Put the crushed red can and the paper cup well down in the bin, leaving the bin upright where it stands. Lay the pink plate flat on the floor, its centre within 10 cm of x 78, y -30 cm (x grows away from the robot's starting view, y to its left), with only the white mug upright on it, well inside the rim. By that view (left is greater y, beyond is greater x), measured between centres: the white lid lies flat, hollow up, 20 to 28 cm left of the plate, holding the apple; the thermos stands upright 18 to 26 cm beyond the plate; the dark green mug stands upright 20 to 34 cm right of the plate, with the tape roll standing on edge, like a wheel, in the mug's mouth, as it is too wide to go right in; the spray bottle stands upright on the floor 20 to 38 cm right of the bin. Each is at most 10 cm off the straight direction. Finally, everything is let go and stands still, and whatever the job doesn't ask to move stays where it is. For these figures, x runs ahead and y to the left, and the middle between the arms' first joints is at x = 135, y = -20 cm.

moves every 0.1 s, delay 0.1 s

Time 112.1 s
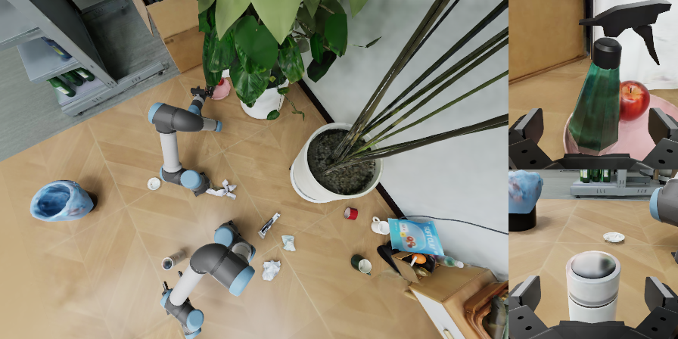C577 R383798167445525580582500557085 L410820483514537592599500485085

L505511517500501500500
L506512519
L506513520
L506513520
L505511517
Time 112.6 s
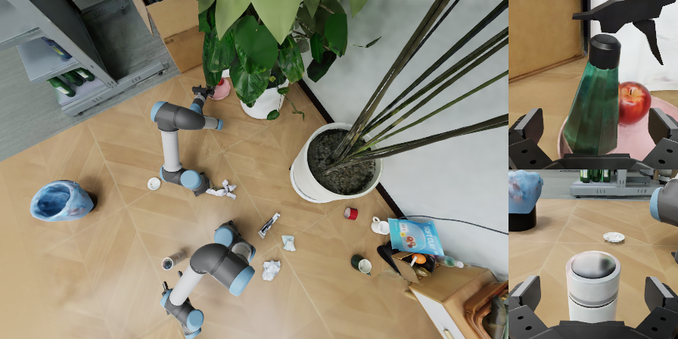C577 R383798167445525580582500557085 L412824489514537592599500485085

L504510517
L503509516
L502508516
L501507515
L501506514
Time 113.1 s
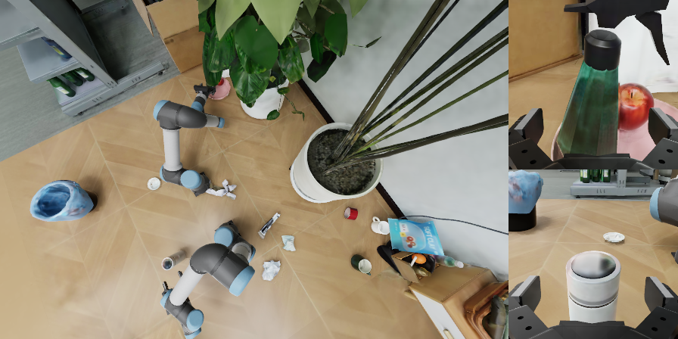C577 R383798167445525580582500557085 L413826494515537592599499485085

L501506513
L501505512
L500505511
L500505510
L500504509
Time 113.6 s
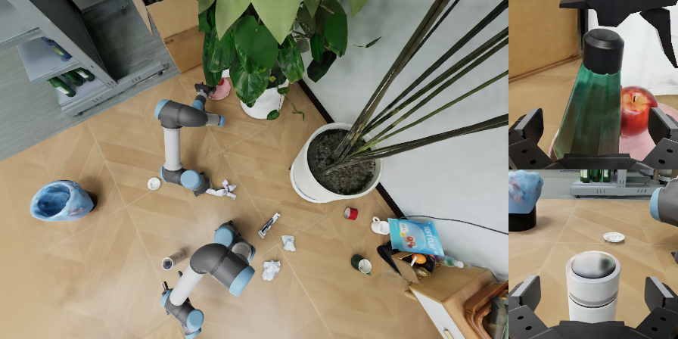C577 R383798167445525580582500557085 L414828497515537592599499485085

L500504508
L500503507
L499503506
L499503506
L499503505
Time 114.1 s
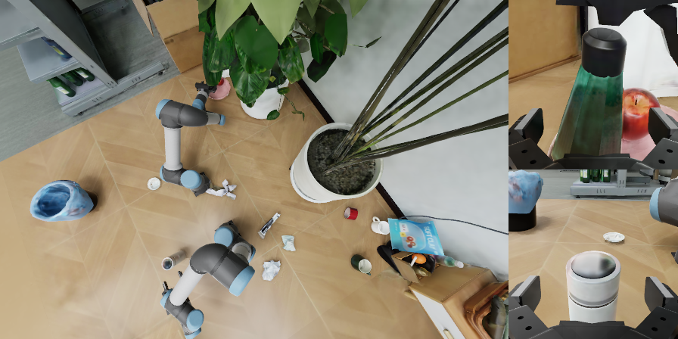C577 R383798167445525580582500557085 L414829500515537592599499485085

L499502505
L499502504
L499502504
L499502504
L499502504
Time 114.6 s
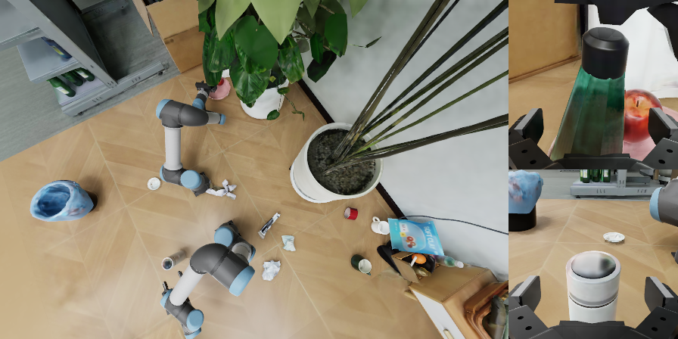C577 R383798167445525580582500557085 L414829501515537592599499485085

L499502504
L500502504
L500502504
L500502504
L499502504
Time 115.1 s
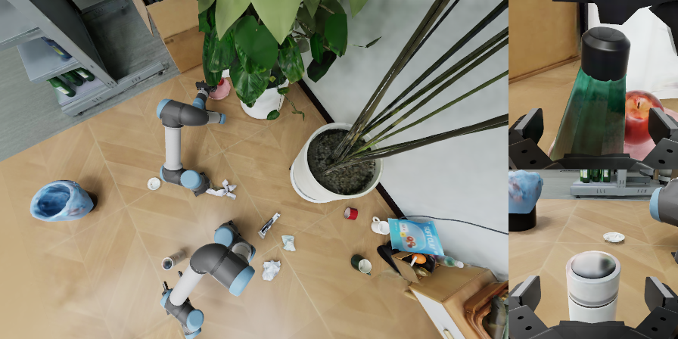C577 R383798167445525580582500557085 L415830502515537592599499485085

L499502503
L499501502
hold
hold
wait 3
L499501500500501501460
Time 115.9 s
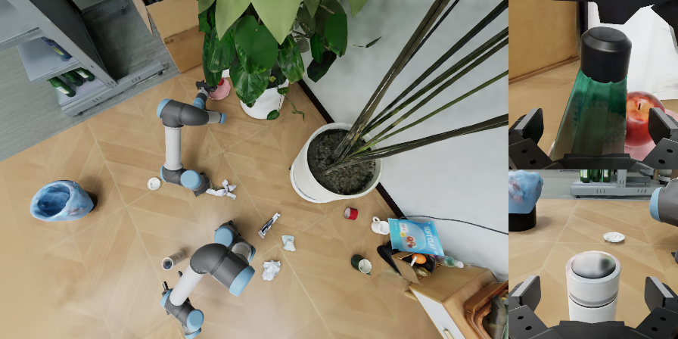C577 R383798167445525580582500557085 L415830503515537592599500484085

L499501500500501500460
L500500500500501500460
hold
L500500500500500500460
L500500500500500500460
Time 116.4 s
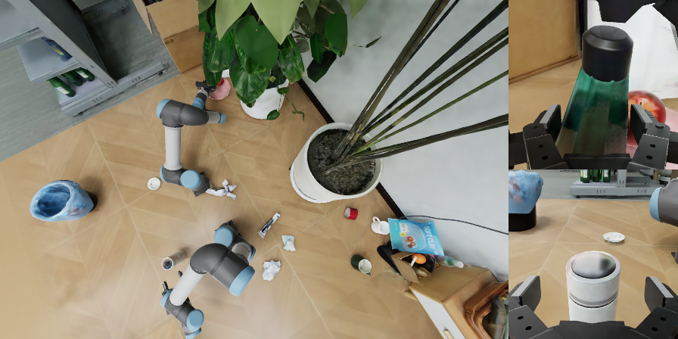C577 R383798167445525580582500557085 L414830503515537592599500484051

L500500500500500500460
L500500500500500500460
L500500500500500500460
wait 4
L500499500
L500497500
L500491499
L499485499
L499471498
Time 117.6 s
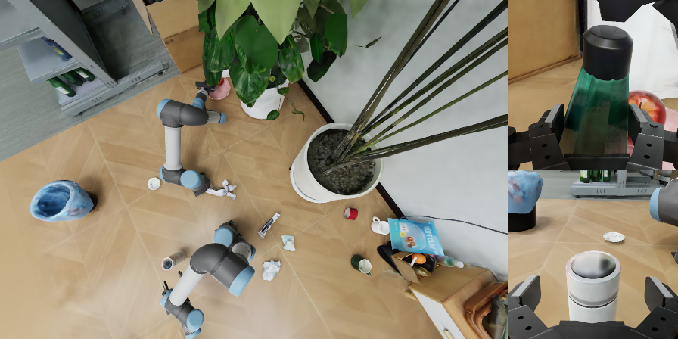C577 R383798167445525580582500557085 L414830503515538591599500484051

L498458497
L490447484500498500490
L481440471
L472437458500496500490
L466437449500495500490
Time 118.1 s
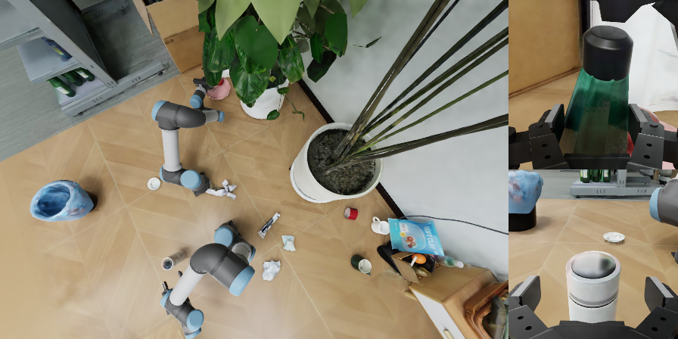C577 R383798167445525580582500557085 L412817499514538591599500485051

L462437444501495500490
L470452456501496500490
L469452454501496500490
L468451453500496500490
L465447448500496500490
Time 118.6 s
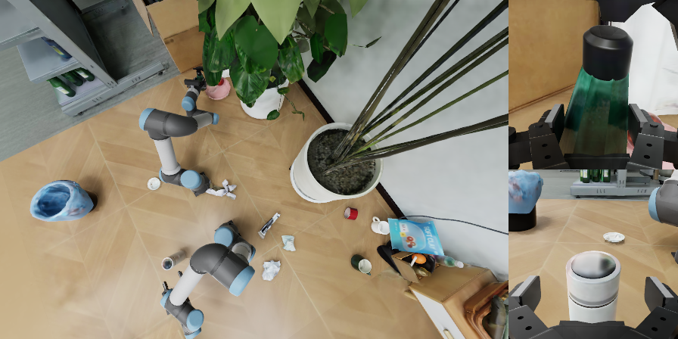C577 R383798167445525580582500557085 L402801485510538592599501489051

L463443444500495499490
L461441442500495499490
L470454454501496499490
L469454454501496500490
L468453452501496500490
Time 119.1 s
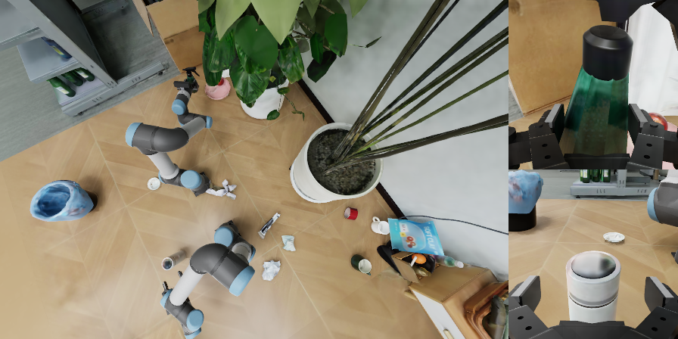C577 R383798167445525580582500557085 L391786470506538592600500494051

L465448448501495500490
L463444444500495500490
L471456455500496500490
L480469468
L488482480
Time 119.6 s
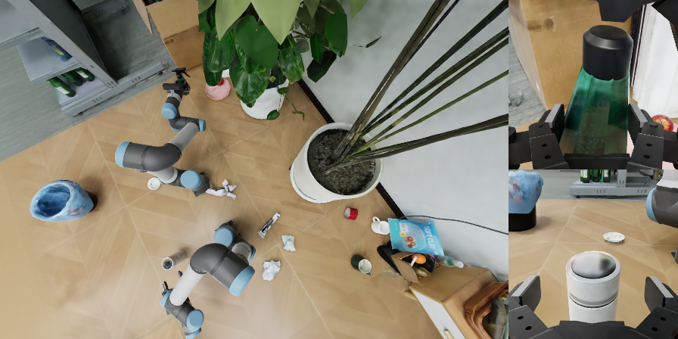C577 R383798167445525580582500557085 L382771456502538593600500498051

L494490489
L497495494
L499497496
L499498497
L500499498
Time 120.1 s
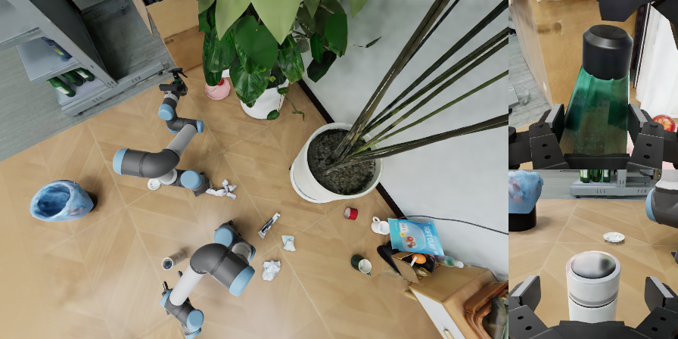C577 R383798167445525580582500557085 L380769454501538593600500499051

L500499498
L500499498
L500499498
L500499498
L500499498
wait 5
L496500500
L483502497500497500490
L463506492500493500490
L438510485500488500490
L412515475500483500490
L388519463500479500490
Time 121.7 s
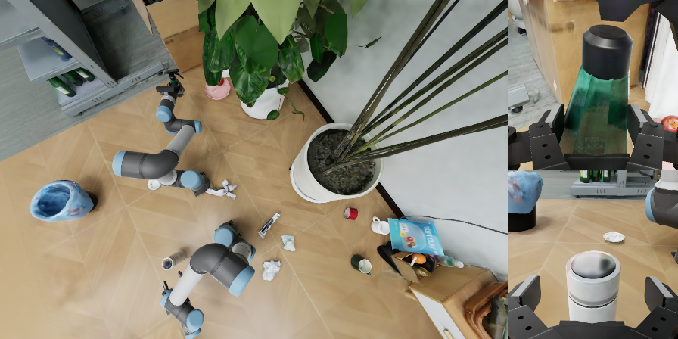C577 R383798167445525580582500557085 L370770451495537593600500505050

L368523448500474500490
L394519455500479500490
L384521441499476500490
L375524424499473500490
L400520435499478500490
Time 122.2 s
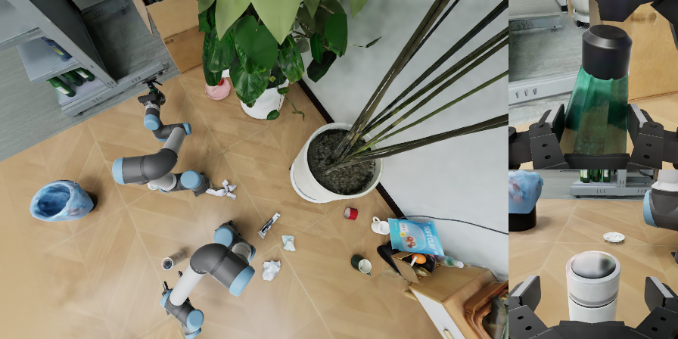C577 R383798167445525580582500557085 L335776437473537589596500529050

L388523415499474500490
L419517434500480500490
L406521411500476500490
L397524385500471500490
L416520402500476499490
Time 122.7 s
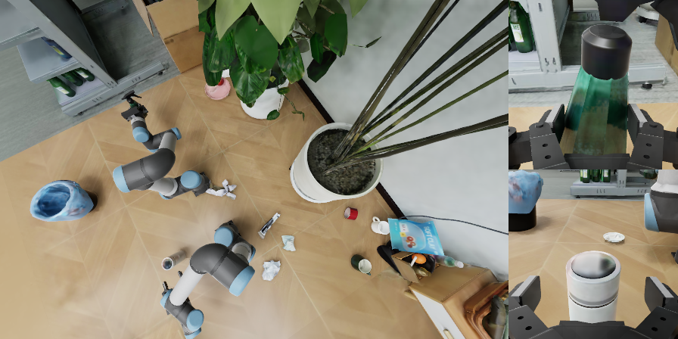C577 R383798167445525580582500557085 L305781413452537580586500552050

L411523378499472499490
L437517407499479499490
L434520383499474500490
L453515410500480500490
L450519384500475500490
